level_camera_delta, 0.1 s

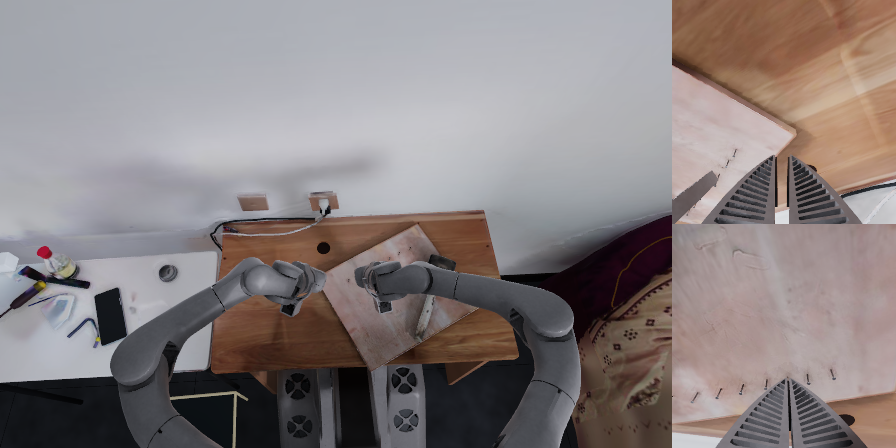R 79 1253 496, -11 90 42, -97 0 -26, 0. L -65 1207 469, 19 90 40, -91 0 42, 11. Camera 1302, -1 88 47, 100 1 0

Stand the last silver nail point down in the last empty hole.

R501505500500500500500 L500500500500500500501
